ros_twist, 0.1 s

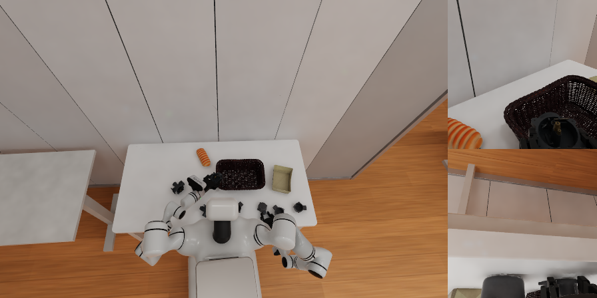R 197 -271 14, 84 18 -51, -22 98 0, 35. L 374 16 169, 68 -56 -47, -64 -77 0, 54. Camera -190 -2 1444, 51 -3 -86, -5 -100 0

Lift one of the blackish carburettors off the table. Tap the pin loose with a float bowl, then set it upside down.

right_twist: {linear: {x: 0.000, y: 0.000, z: 0.000}, angular: {x: 0.00, y: 0.00, z: 0.00}}
right_gripper: {position: 0.038}
left_twist: {linear: {x: 0.000, y: 0.000, z: 0.000}, angular: {x: 0.00, y: 0.00, z: 0.00}}
left_gripper: {position: 0.013}
